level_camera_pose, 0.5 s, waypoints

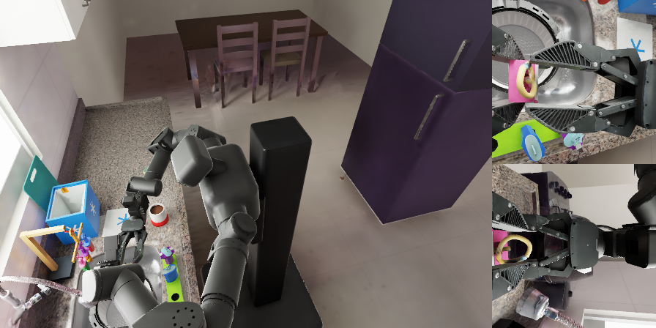R -414 943 504, 9 7 -99, -100 0 -9, 42. L -407 991 484, -9 86 50, 98 0 17, 47. Camera 1164, 0 69 73, 100 0 0
R397736376509507401400500491042 L398748371491586550598500517047

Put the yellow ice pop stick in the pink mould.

R399735377509507401400500491057 L398748371491586550599500517001
